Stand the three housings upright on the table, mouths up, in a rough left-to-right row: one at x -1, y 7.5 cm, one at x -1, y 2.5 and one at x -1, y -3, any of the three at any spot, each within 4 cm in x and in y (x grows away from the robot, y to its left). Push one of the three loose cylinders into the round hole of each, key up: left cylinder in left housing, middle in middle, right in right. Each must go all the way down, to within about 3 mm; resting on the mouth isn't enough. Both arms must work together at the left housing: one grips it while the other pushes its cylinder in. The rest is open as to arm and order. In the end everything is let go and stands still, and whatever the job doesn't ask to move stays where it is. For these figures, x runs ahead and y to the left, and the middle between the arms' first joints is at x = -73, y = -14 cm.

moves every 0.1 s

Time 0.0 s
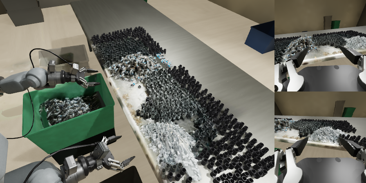C547 R494658326579531553556501417101e388665211 L451650422593525527528500404101e297667415

R501504512499500502460 L507509509499499505460
R502507524497499504460 L514518517497497510460
R502508534497499506460e537505524 L519519523497496511460e533494521
R504507536496499506461e542502526 L520519522497497511460e531482531
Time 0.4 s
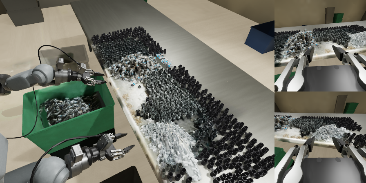C547 R495661336576538552556501417054e398668219 L456657427588539528531499405054e306666420

R503508537495498505472 L519520525498497512473
R502504523498499503485 L512512515499498507485
R502505523498499504500e528493514 L512511515499498506500
R503509529496500505500e541485516 L515519516497497510500e523472527
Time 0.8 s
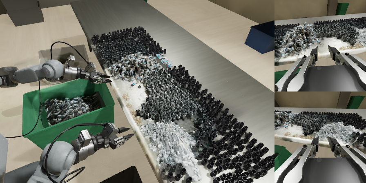C547 R496664347573546551557501418033e409669229 L462664433581551528534499406033e315659429

R504508536496499505500 L517520525498496511500e529465531
R503505524497499503500 L512511517500498507500
R504506523497499503500e526488517 L512513517499498507500
R503509530496499505500e532484524 L515519518496497510500e527473517
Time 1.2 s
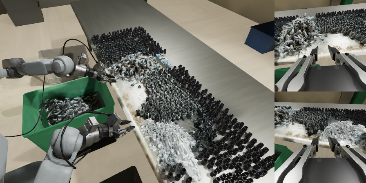C547 R496667358569553549558501418033e422664237 L468671440573562528537499407033e325649437

R504509535495499505500 L518520524497496511500e532465520
R504505523497500503500 L512510520500497507500
R504506522497500504500e521486520 L509509516499498506500
R504509529496499505500e525483527 L510513512497499507500e519480507
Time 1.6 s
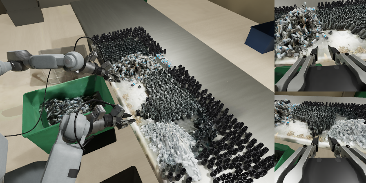C547 R497671370565560547558501419033e431660248 L473677446564571528540500408033e334640442

R505507535496499505500 L512513516498498507500
R503507522497500504500 L508507512499498504500
R504507521497500503500e517482520 L503503505e506483506
R504509524496500504500e520477522 Le501481507
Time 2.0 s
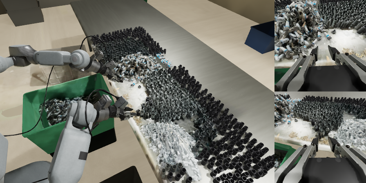C547 R498674381560566545559502419033e438655259 L475680450560575528542500409033e339633444

R505506525496499503500
R504505520497500503500
R503505513498500503500e512482512 Le501485505
R502504511498500502500e515477507 Le501480506
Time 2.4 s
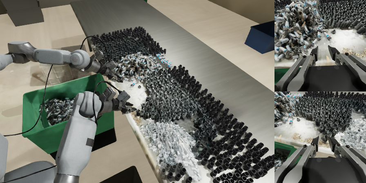C547 R498676389557570543560502420033e443649267 L475680449560575528542500409033e339629446

R505502507 L500499502
R502503508498500501500
R501503508e510482506 Le501482505
R502502507499500501500e512476503 Le501479506
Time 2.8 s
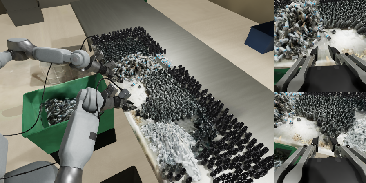C547 R498677392555572542560502420032e446644269 L476680449560575528542500409033e339626447

R504501505 L499499503
R503502505499500501500
R500502505e508481504
R500501503e508482501 Le501485503
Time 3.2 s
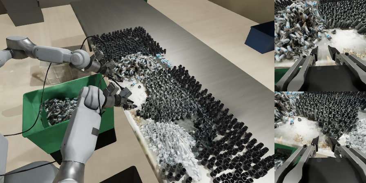C547 R499677395554573542560502420032e449637271 L475680450560575528542500409033e339623447

R503499499 Le501486503
R502501499
hold
hold
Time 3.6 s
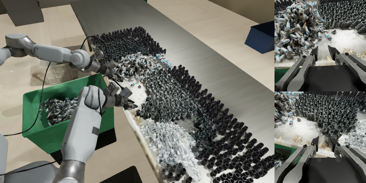C547 R499677394555573542560501420032e450636271 L475680450560575528542501409033e339621448

hold
hold
hold
hold
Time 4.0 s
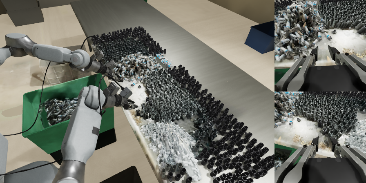C547 R500677394555573542560501420032e450636272 L475680450560575528542501409033e340620448

hold
hold
R506501503500507499494 L509502498500498500500
R512501507501515498494 L518505496500495500500
R511502511501516498495 L527508493500493500500
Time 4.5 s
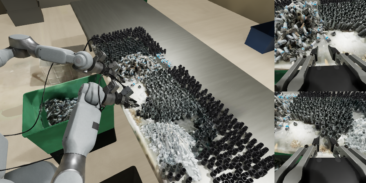C547 R503677396561571534548501412027e449636278 L480681449559575531546500411033e345621446

R513503509501516498500e498494534 L532509494501492501500e542502487
R511502505501511498500e501490521 L522507496501494501500e531497491
R511502505500511497500 L517504499501495500500
R514504505500515497500 L518505501501494500500
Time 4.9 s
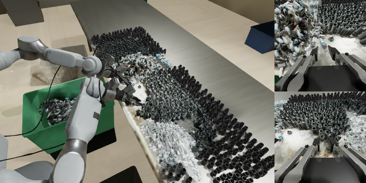C547 R507678398569569523530501405026e448635288 L490684447556575536553501416033e357622443

R510510507500509499500 L513504497500497500500
R510514502 L503502499
R508515498e502496501 L499500503
R502515500e502495501 Le502492501
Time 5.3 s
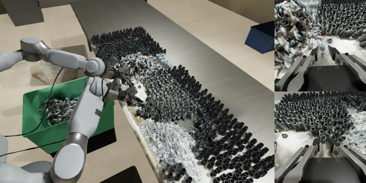C547 R510683400570568519525501403026e446635294 L492684446555575537555500416033e361622441

R501507500 Le503492501
R501503500
R500500501500500500474
R500500500500500500474
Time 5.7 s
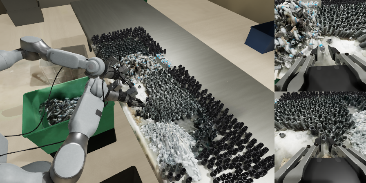C547 R511685399571568519525501403020e446634294 L492684446556574537555501416033e361621441

R499499501500500500481
R499500501500500500481
R499500501500500500481
hold
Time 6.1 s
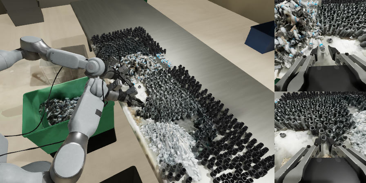C547 R511685400570568519525501403020e446634294 L492684446555575537555501416033e361621441

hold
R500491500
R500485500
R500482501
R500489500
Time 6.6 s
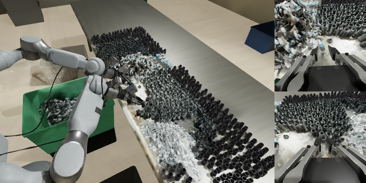C547 R511680400571568519525501403020e447632294 L492684446555575537555501416033e361621441

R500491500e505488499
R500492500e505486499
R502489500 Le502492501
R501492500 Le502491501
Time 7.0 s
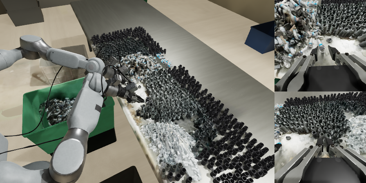C547 R511677400571568519525501403005e448628294 L492684446555575537555500416033e361619441

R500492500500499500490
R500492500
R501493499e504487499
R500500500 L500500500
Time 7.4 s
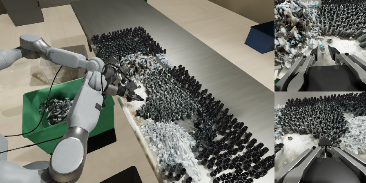C547 R510675400570569519526501403000e449626294 L492684446555575537555501416033e361619442

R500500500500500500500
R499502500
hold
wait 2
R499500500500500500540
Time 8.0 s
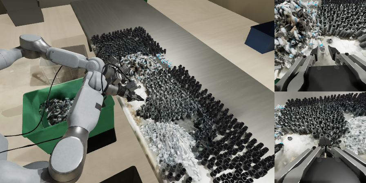C547 R510675400570569519525501403004e450625294 L492684446555575537555501416033e362618442

R499500500500500500540
R499500500500500500532
R499500501500500500513
R500500500
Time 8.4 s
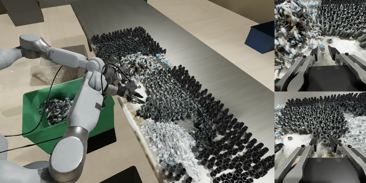C547 R510675400570569519526501403039e450625293 L492684446555575537555501416033e361618442

hold
hold
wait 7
R499500496500492501486 L503499491500508500494
R498500492499483502486 L507498482500515500494
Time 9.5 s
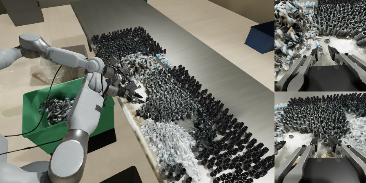C547 R510675399567570525533501406033e451625289 L493684444558575532548500412030e361618442

R498500488499481502490 L506497479500518501495
R495498491499480502500 L507497477500519501500
R494499491498480502500 L507497479501518501500
R497498489498481501500 L506498480501518501500e501481502
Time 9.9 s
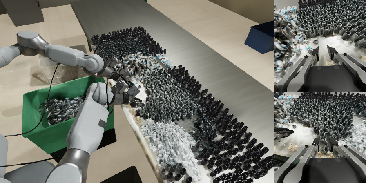C547 R509675395555572541559502419026e454621272 L497683433564575515522500402027e359614443

R497499489498480501500 L507498480500518501500e503478501
R498499488498480502500e504472471 L506497484501518501500
R499499487498481501500e503467476 L507498482501518501500
R502498486497482500500 L507499481501517501500
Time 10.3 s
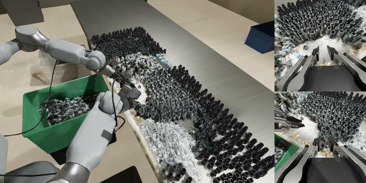C547 R507675392541574554578502437026e455612261 L500681425566575499498500400027e361608443

R501501486496482501500 L507498481501517501500e514479494
R501500487497481500500 L507498481501518501500e517476492
R504500490498490500500e500473496 L508497484502518500500
R505502493e501474502 L508498484502517501500
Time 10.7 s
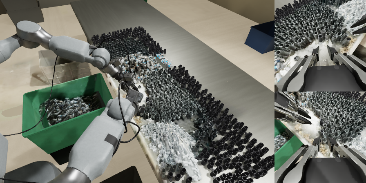C547 R507675388527576559590502457026e455604256 L503680414562576479467500405027e368601440

L508498483501518501500
L510497482501518500500
Re500484505 L507499495501509500500
R499500501e500479506 L505499494501508500500e514493489
